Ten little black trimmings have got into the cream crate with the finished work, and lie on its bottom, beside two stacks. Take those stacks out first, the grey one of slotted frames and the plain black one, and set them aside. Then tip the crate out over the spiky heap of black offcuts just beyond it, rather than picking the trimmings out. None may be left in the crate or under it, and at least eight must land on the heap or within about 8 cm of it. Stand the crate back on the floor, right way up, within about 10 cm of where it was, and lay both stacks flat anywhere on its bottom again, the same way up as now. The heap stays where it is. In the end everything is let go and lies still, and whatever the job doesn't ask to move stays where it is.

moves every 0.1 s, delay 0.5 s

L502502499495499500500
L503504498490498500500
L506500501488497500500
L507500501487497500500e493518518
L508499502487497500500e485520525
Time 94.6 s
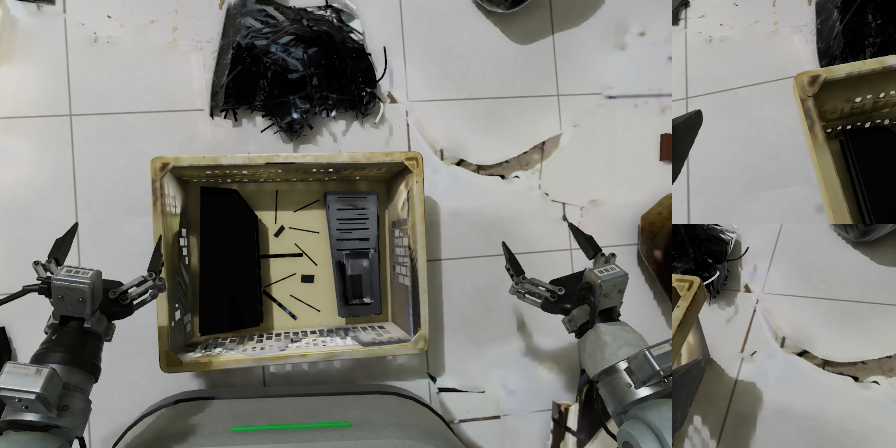C583 R590662253480558579597499525102e614569119 L449661254512558580599501485102e425587110

L508499501486498501500
L509499502486498501500
L507504497483499503500e406495593
L506506495482499503500e434497591
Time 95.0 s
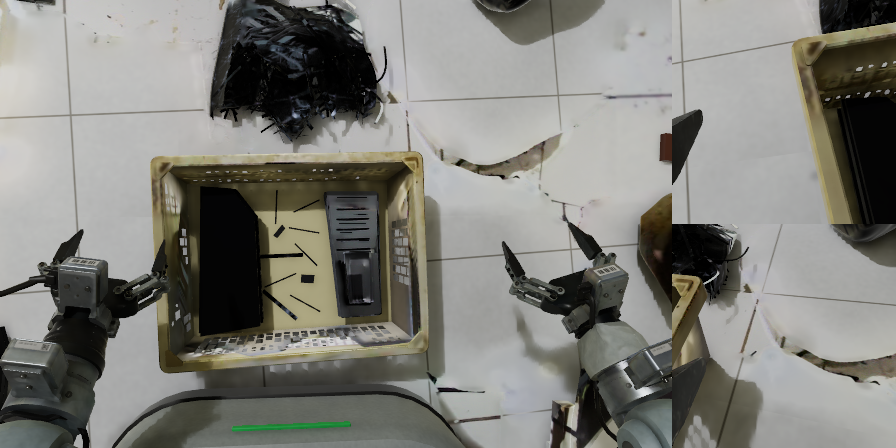C583 R590662253480558579597499525102e614569119 L450664252508571570599500488102e424590114

L505505496482499503500e458500582
L505503500484499503500e479505569
L505502504486498502500
L512505500487497501500
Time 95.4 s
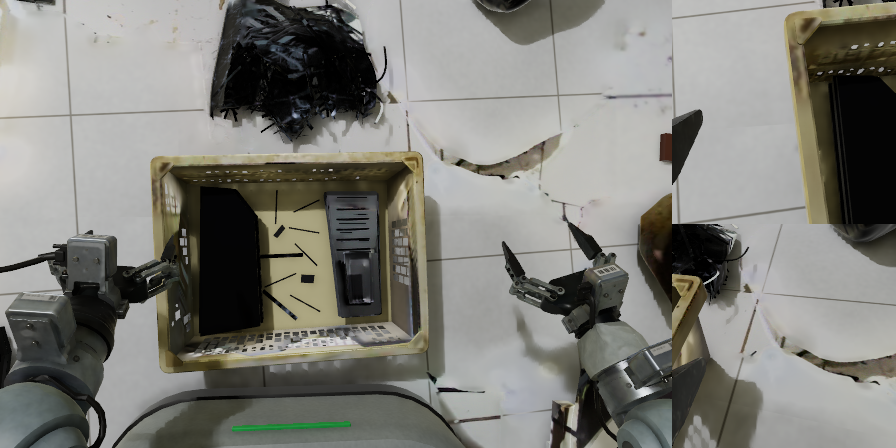C583 R590662253480558579597499525102e614569119 L453665252506583555600497494102e404594132

L518507497487497501500e514517541
L534512488489498500500e516516539
L543515484494499501500
L545515479496501500500
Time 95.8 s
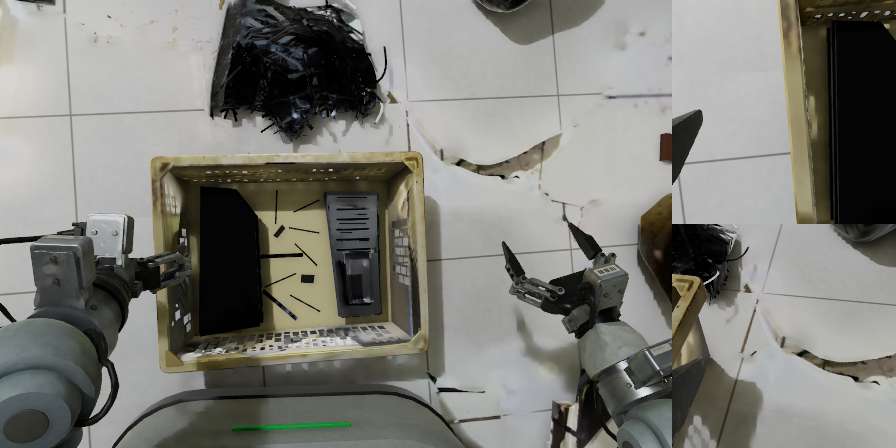C583 R590662253480558579597499525102e614569119 L456668248502595531600498498102e389596161

L534511484e504498537
L517506492
L505502498
L499500502
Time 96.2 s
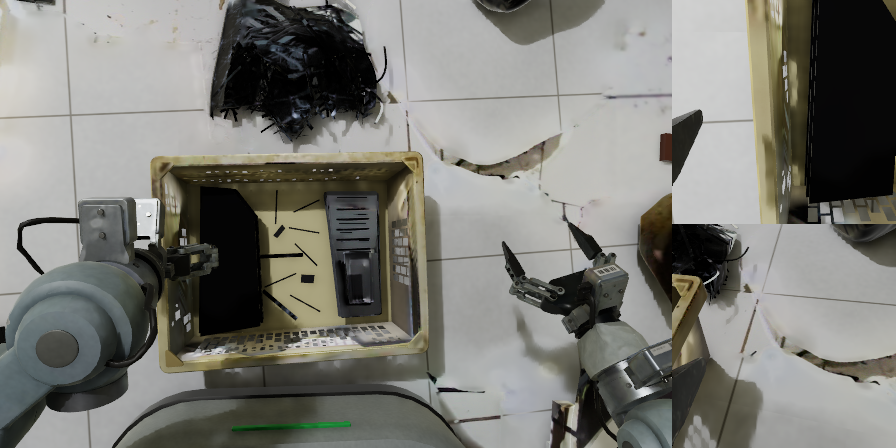C583 R590662253480558579597499525102e614569119 L465671244500599515600499503102e394602177

hold
hold
hold
L501514500
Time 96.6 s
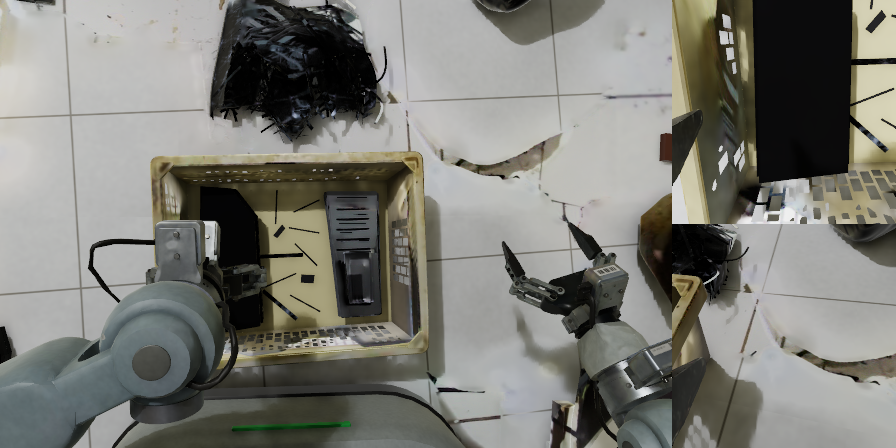C583 R590662253480558579597499525102e614569119 L477675238500599512600499502102e395602190

L504527499
L504539495e502501505
L504545495e503501506
L499548498
L499549498
L498545497
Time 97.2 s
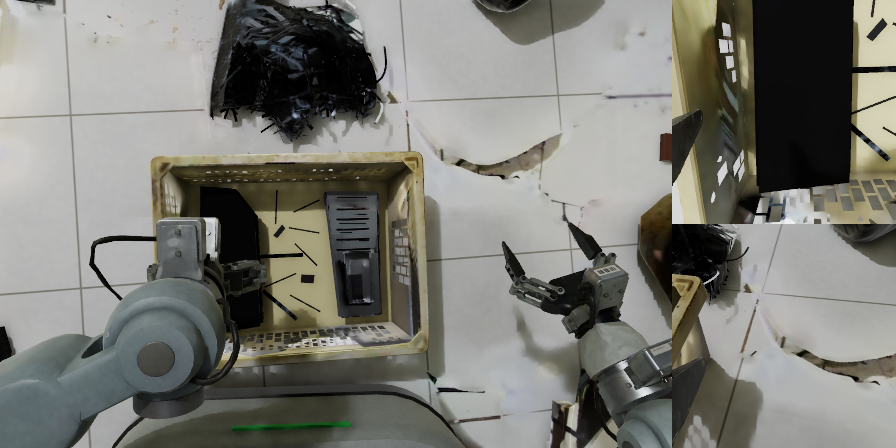C583 R590662253480558579597499525102e614569119 L477678240500599514600500502102e396602190

L497540496
L498534497
L499531497
L499518497500500500460
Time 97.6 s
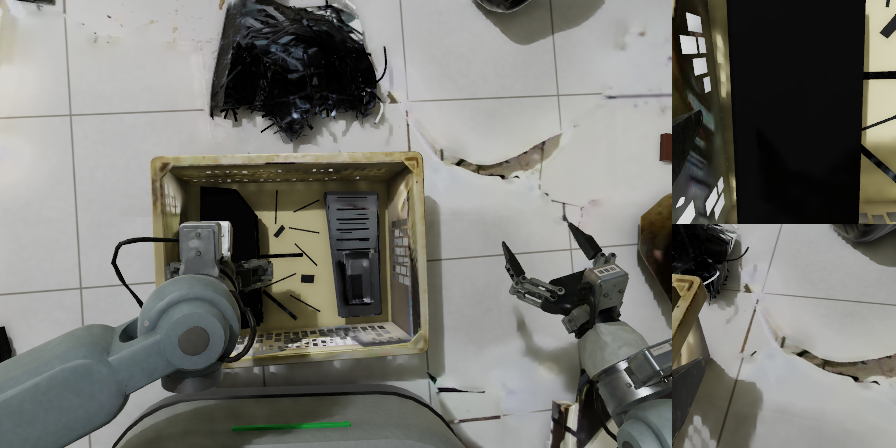C583 R590662253480558579597499525102e614569119 L479695239501599514600499502102e398604191

L499507497500500500460
L500501498499500500466
L499501499499500500481
L499501499500500500483
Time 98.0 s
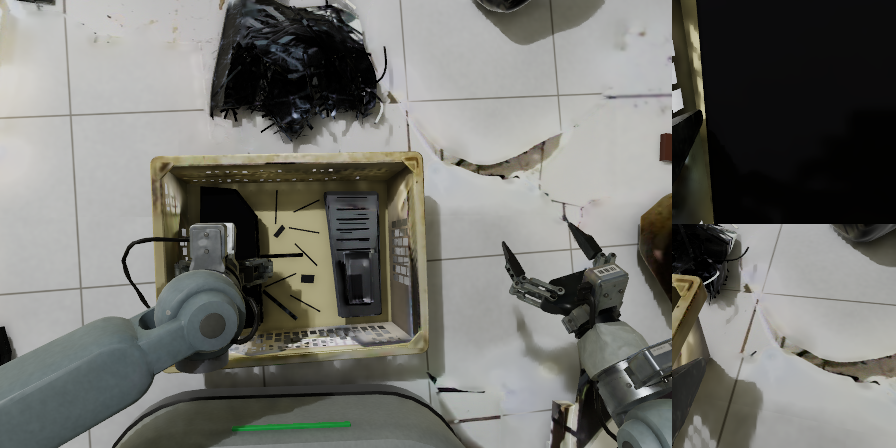C583 R590662253480558579597499525102e614569119 L479710239500599513600499502102e402606191

L499501499500500500484
L499501499500500500484
L499501499500500500484
hold
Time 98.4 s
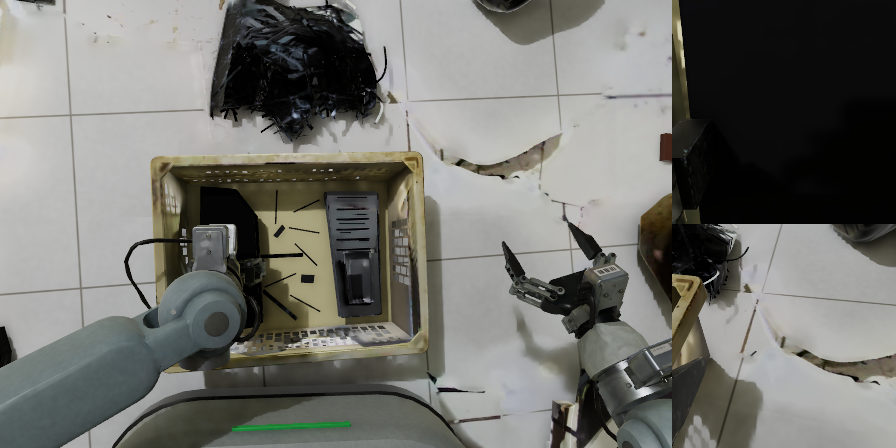C583 R590662253480558579597499525102e614569119 L479713239501599513600499502075e402607191

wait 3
R497502499496501499494 L499484499
R494503498492502499494 L499468499
R488500500489502499495 L504446502
R487500501488503499500 L508432504
R486499502489502499500 L508426506
R486500501488502498500 L507426506
R487500502488502498500 L493434506
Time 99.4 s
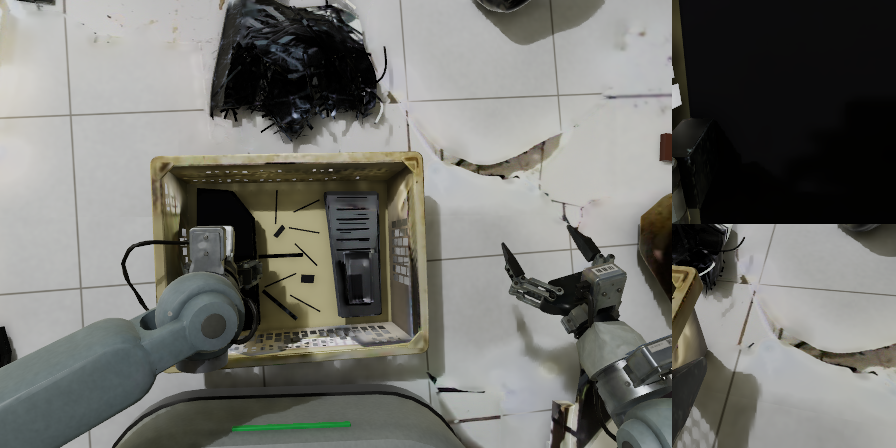C583 R590664253482562577597499523099e614569120 L477710238499599512600501502074e401606191

R485499503489502499500e514510526 L478441508e467465512
R486500502488503499500e520507532 L453465509502499500490e454448503
R486501501488502498500 L441484510
R486500502488502498500 L433496505
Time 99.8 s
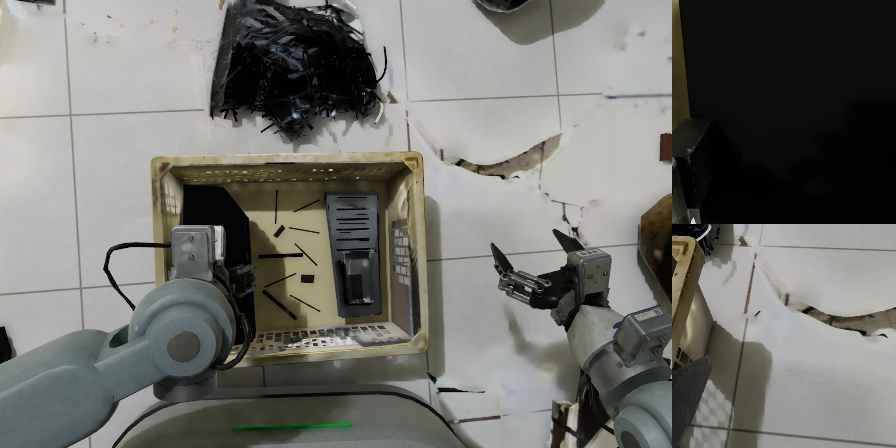C583 R586666251487576564598501519096e616571124 L477686237499599511600501503074e395601191

R487502500488501498500e538481566 L434497505
R488502500488501497500 L435499504500499500490
R488503499487501497500 L433501506
R481504501488501498500e509503557 L439518505501498501490
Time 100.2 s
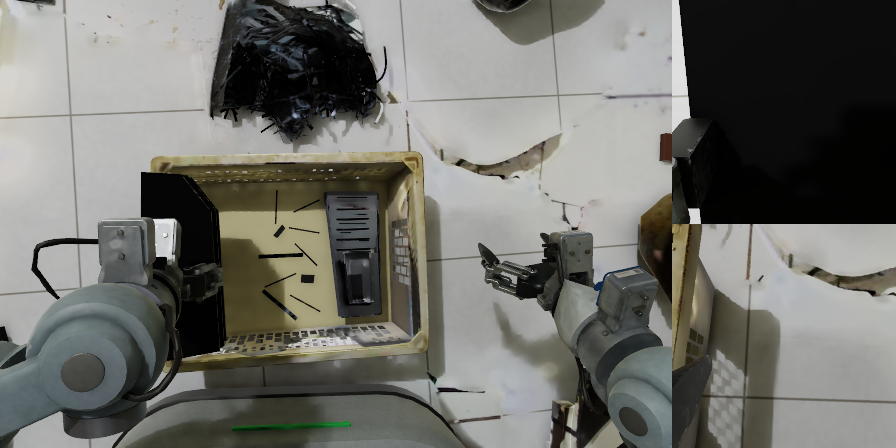C583 R582667250492587549599502513096e622574135 L464669239501599512600499503073e382586192

R478505501489502498500 L447534504
R465506497491501498500 L470553498
R453507496494501499500e477541531 L485563498
R446508493497500500500 L500567497
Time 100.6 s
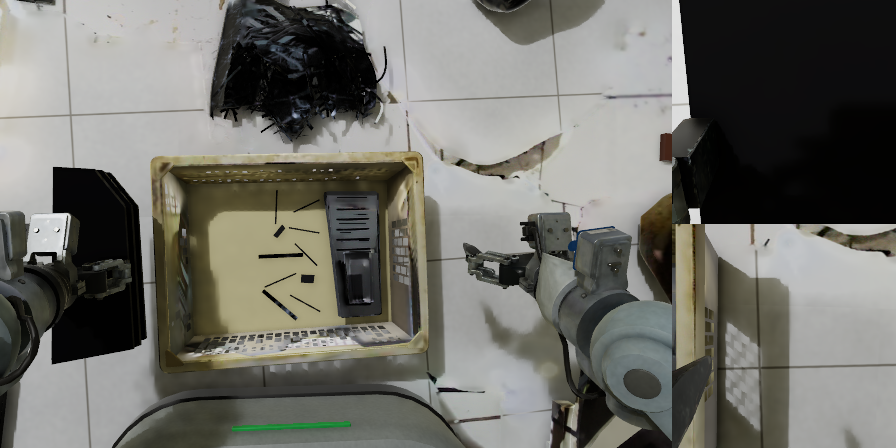C583 R577668249495595531600502508096e633572158 L437669241501599512600498503073e368562184

R446508492 L499566497
R445508490e472532521 L497551499
R447509490e473527525 L498537499
R458507493 L498525502
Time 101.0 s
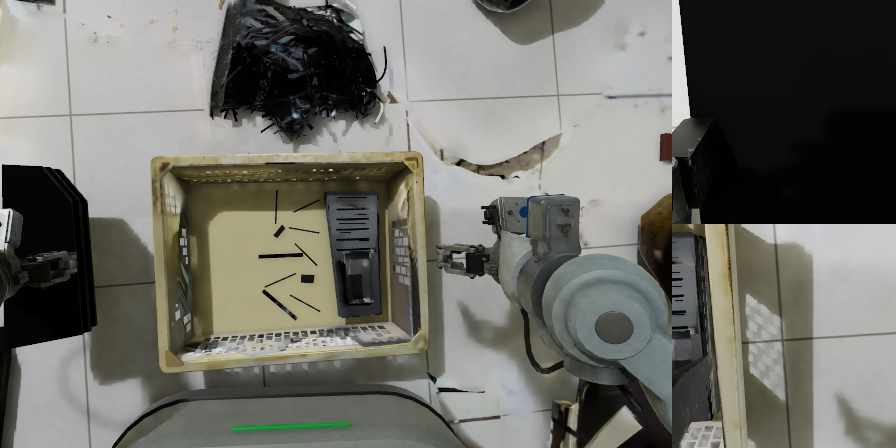C583 R566671247500599516600500504096e631579175 L420684243500599514600500505073e366557181

R466506494 L500519501
R483503497e492505513 L501509501
R495501499e501497510 L501502502
R502500502 L502500502
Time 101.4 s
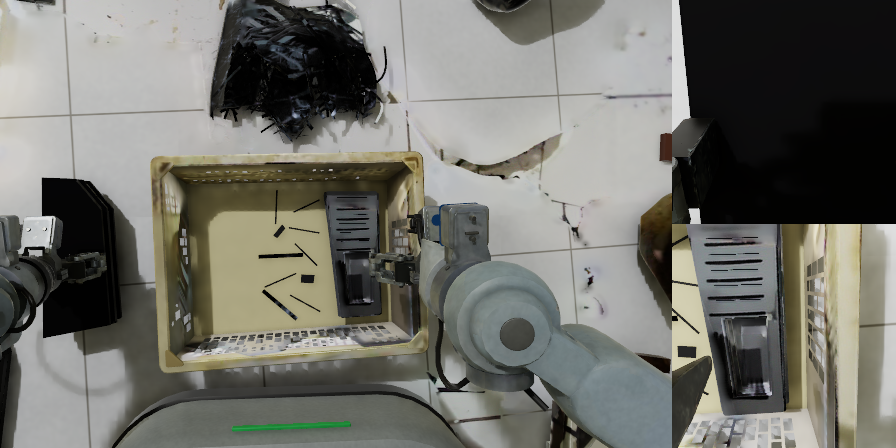C583 R544674244499599515600500504096e620595183 L420708242500599513600499505073e372573182

L502500502
L502499502
L502499502
L502499502
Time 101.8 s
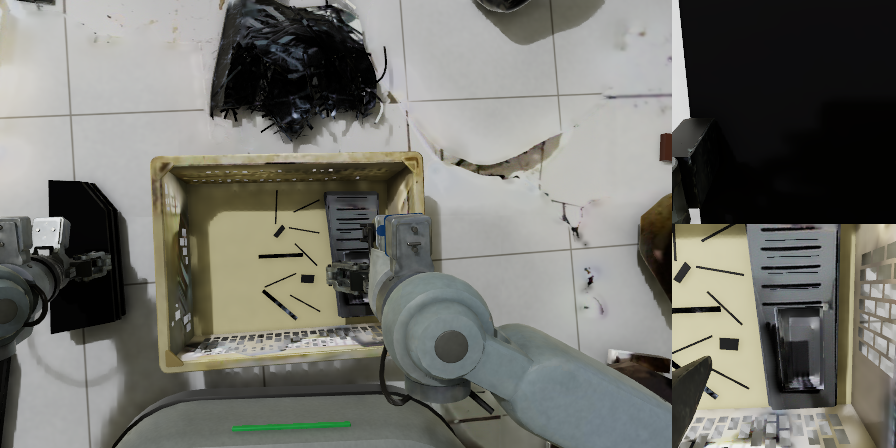C583 R533676241499599515600500505096e613601188 L419714241500599513600499505073e374577183

L502499502
L501499502
L501499502
L501500502
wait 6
R500513502 L501499501500500500527
R500526504500501500500 L501499501500500500527
R501538502e499499510 L501500500500500500521
R501544500e499498513 L499501497499500500506
R504546502 L499488497
R503547500 L498475497
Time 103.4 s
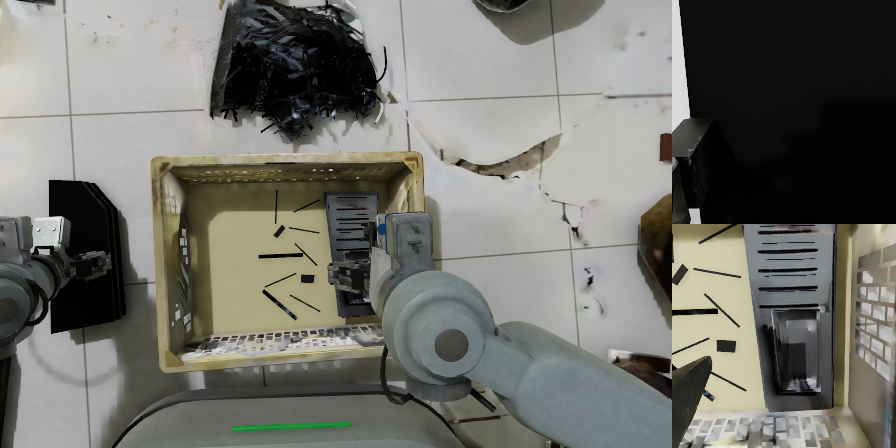C583 R533676242499599515600500505096e613600190 L419714242500599513600500505075e374578183

R502543498 L499459500
R503540496e493505505 L502449500
R502534497e494503507 L503444501
R502529500 L504444502
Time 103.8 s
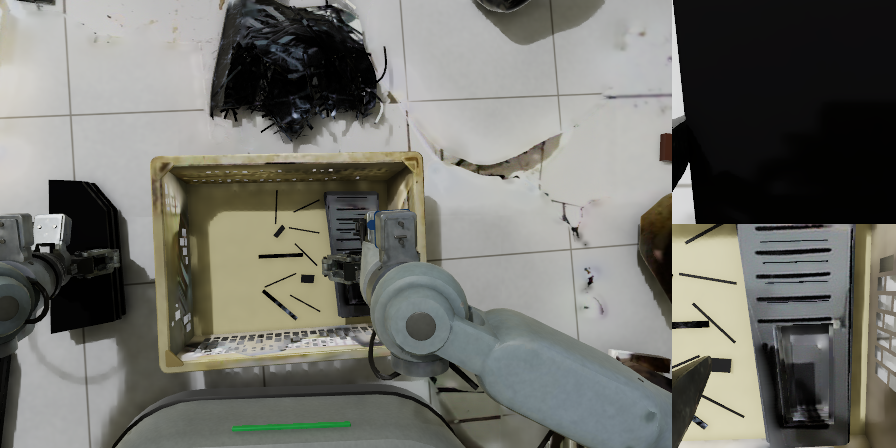C583 R532691244499599515600501504096e612601192 L420713242500599513600499505099e374577183

R502516501500501500461 L503454501
R502506500500501500461 L503463501
R500500500500500500471 L502480500
R501500500500500500482 L501493501
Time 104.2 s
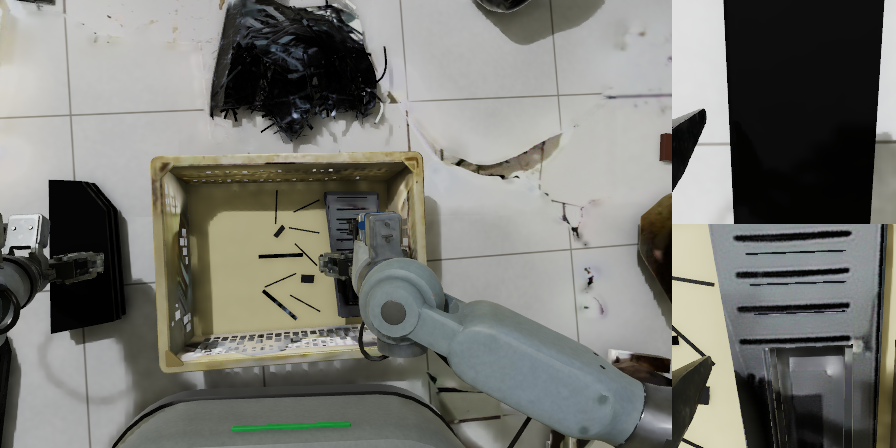C583 R532708243499599515600501504096e609603193 L419697242500599512600500506099e369566182

R501501500500500500484
R501501500500500500484
R501501500500500500484
R501485500 L506497502498496499500
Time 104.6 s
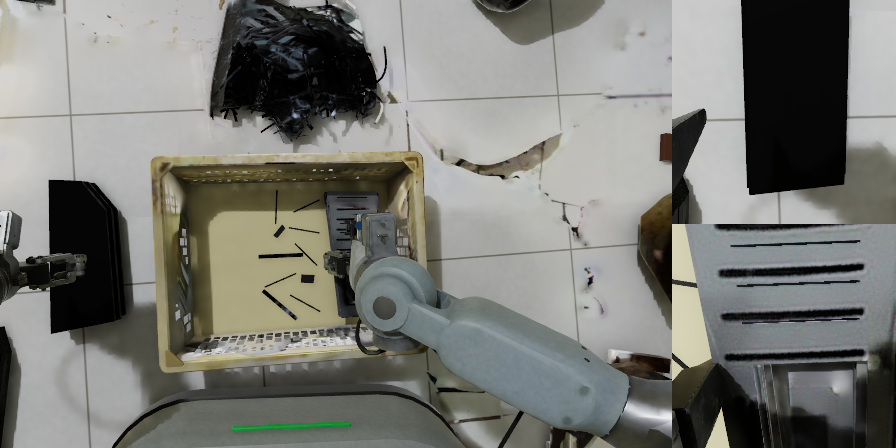C583 R533713244499599514600501503075e607604194 L419680242500599513600499505099e365555180

R501469500 L513495505496491497500
R498448503 L522491513496487495500
R495434505 L524489516495483495500
R494429507 L527488518495482495500
R494429507 L527488519495482495500
R507434508e522472516 L527489518494482494500
